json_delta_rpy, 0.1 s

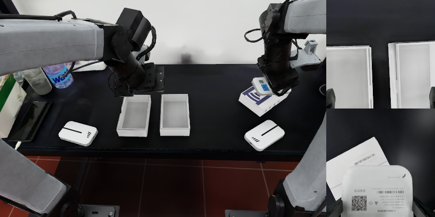R 374 -308 83, 18 -37 -91, -97 -19 -12, 63. L 323 77 108, 38 -19 -91, -2 -98 20, 89. Camera -94 -8 519, 65 6 -76, 4 -100 -4

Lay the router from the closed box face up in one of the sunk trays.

{"right": {"position": {"x": 0.4, "y": 2.0, "z": 2.8}, "rotation": {"roll": 2.3, "pitch": -2.9, "yaw": 1.7}, "grip": 0.58}, "left": {"position": {"x": 5.0, "y": -12.8, "z": 3.9}, "rotation": {"roll": -4.1, "pitch": 0.6, "yaw": -0.7}}}
